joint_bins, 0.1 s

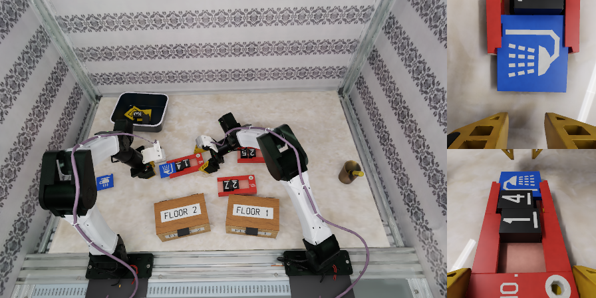R joints 29 142 97 -20 -62 -60, 373 73 15, -25 87 -43, 96 28 0, 70. L joints -1 102 61 -42 22 73, 329 244 32, 12 -36 -92, -96 -28 -2, 24. Camera -167 -41 893, 56 2 -83, -1 -100 -3

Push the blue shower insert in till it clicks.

128 128 128 128 128 128 161 127 128 127 129 128 127 66
